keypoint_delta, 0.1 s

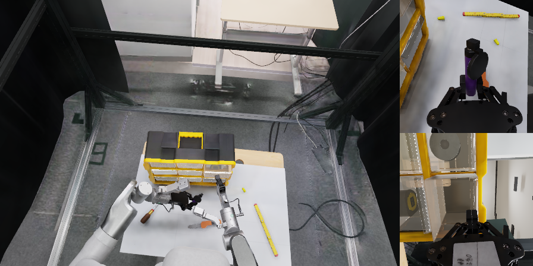R 99 1061 373, -23 0 97, 0 -100 0, 0. L 0 1176 301, 83 56 2, 17 -21 -96, 16. Camera 1346, 2 87 49, 100 -2 0

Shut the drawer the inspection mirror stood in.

R501499515501498501501498501 L500500500497504515503497484
